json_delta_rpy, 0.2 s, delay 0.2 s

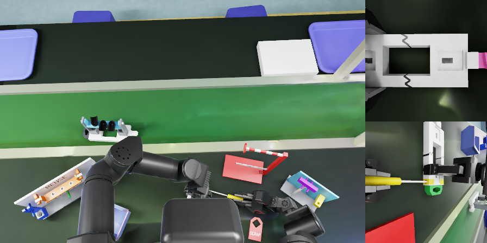R 238 -192 10, 22 79 -57, 96 -27 0, 15. L 252 -19 0, -8 2 -100, 27 96 -1, 80. Camera 76 23 1252, 38 2 -92, 1 -100 -2

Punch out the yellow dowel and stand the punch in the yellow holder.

{"right": {"position": {"x": 1.6, "y": 4.6, "z": -0.2}, "grip": 0.00}, "left": {"grip": 0.36}}
